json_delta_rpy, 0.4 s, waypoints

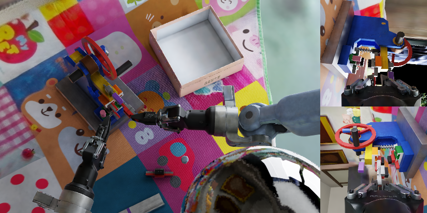R 411 -7 122, 46 89 -6, -8 -3 -100, 10. L 429 58 124, 75 -66 -4, 8 4 100, 17. Camera 33 93 1113, 35 -15 -92, -40 -92 0

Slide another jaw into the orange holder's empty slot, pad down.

{"right": {"position": {"x": 2.1, "y": 0.2, "z": 3.6}, "rotation": {"roll": 0.3, "pitch": -0.1, "yaw": -0.1}, "grip": 0.00}, "left": {"position": {"x": 0.2, "y": 0.1, "z": 0.0}, "rotation": {"roll": 0.0, "pitch": 0.0, "yaw": 0.1}}}
